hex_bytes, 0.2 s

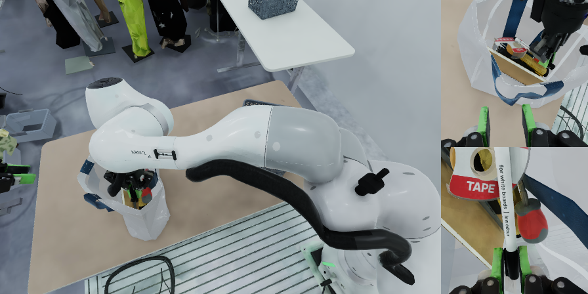R -268 607 201, -9 94 -33, 100 9 -1, 13. L -455 435 187, 47 81 36, 77 -17 -62, 33. Camera 774, -1 86 51, 100 1 0

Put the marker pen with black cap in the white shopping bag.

800800800800800800FFF8008008008008008009A1
